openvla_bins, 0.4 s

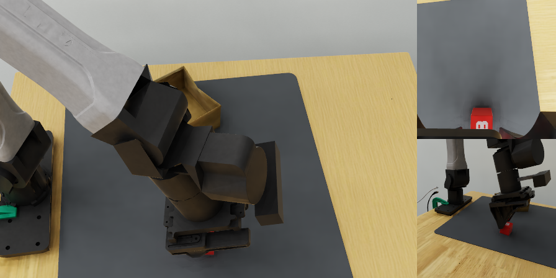R -19 127 696, 34 53 77, -3 83 -56, 52. Camera 683, 0 -56 -83

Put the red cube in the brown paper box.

130 132 134 128 127 128 159
